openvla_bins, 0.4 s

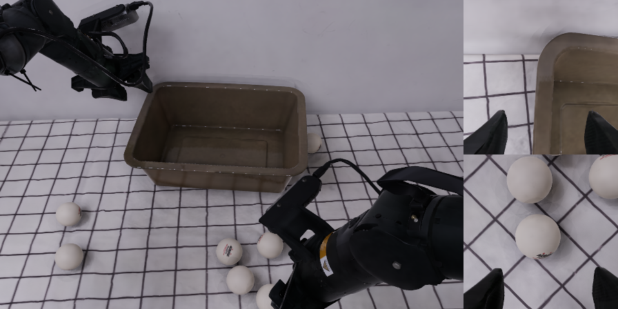R 80 166 480, -21 50 84, 67 -55 50, 53. L -176 -120 696, 38 24 89, 92 -22 -33, 48. Camera 549, -2 -69 -73

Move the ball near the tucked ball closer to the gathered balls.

111 150 164 128 128 128 138 128 127 128 128 129 129 125
